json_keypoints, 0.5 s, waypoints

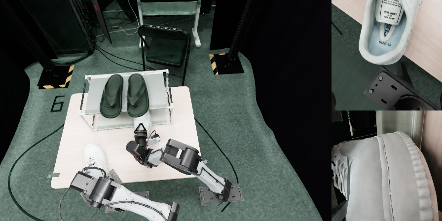R 367 152 49, 98 -1 -21, -21 -1 -98, 64. L 52 309 171, 24 31 -92, 60 -79 -11, 98. Camera -89 42 995, 51 -3 -86, -8 -100 -1
{"right": {"points": [249.5, 153.0, 73.7, 375.7, 151.8, 89.7, 358.1, 151.2, 7.6]}, "left": {"points": [24.0, 272.2, 281.3, 87.4, 262.0, 164.1, 17.1, 355.5, 177.1]}}

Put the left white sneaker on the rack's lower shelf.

{"right": {"points": [255.0, 154.6, 73.6, 382.5, 150.4, 96.9, 362.2, 149.4, 0.8]}, "left": {"points": [23.9, 272.2, 281.3, 87.4, 261.8, 164.0, 17.0, 355.8, 177.2]}}
